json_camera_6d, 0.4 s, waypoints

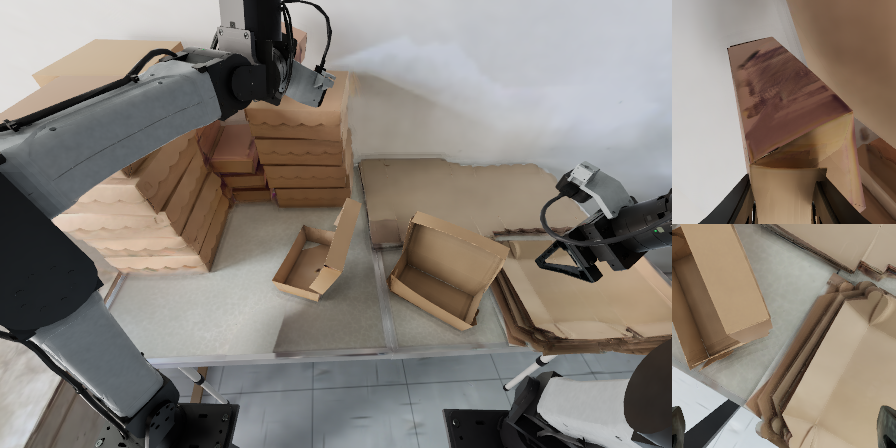R 351 36 454, -25 32 91, 84 -39 37, 94. L -112 -294 531, -7 -56 83, -38 78 50, 29. Camera 572, -3 -69 -72
{"right": {"position": [0.351, 0.036, 0.454], "rotation": [-0.476, -0.862, 0.174, 0.844, -0.392, 0.366], "gripper": 0.094}, "left": {"position": [-0.112, -0.294, 0.531], "rotation": [0.923, 0.279, 0.266, -0.380, 0.780, 0.497], "gripper": 0.029}}

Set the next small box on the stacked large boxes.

{"right": {"position": [0.351, 0.037, 0.454], "rotation": [-0.476, -0.863, 0.172, 0.844, -0.393, 0.365], "gripper": 0.094}, "left": {"position": [-0.090, -0.294, 0.543], "rotation": [0.874, 0.325, 0.360, -0.472, 0.741, 0.477], "gripper": 0.026}}
